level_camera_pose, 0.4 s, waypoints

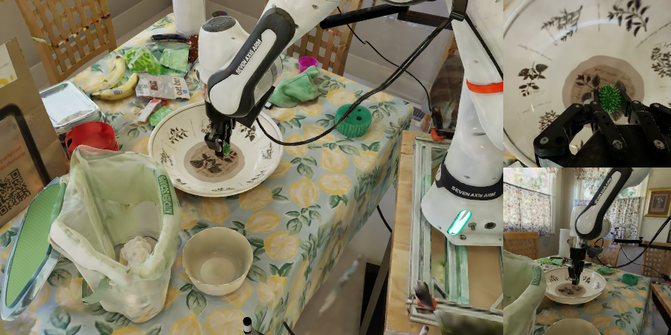R -63 913 944, 0 100 1, -39 1 -92, 32. Camera 977, 1 72 69, 100 -1 0
R484728486500600501461501408032

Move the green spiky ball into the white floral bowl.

R482734487500600500461500408000
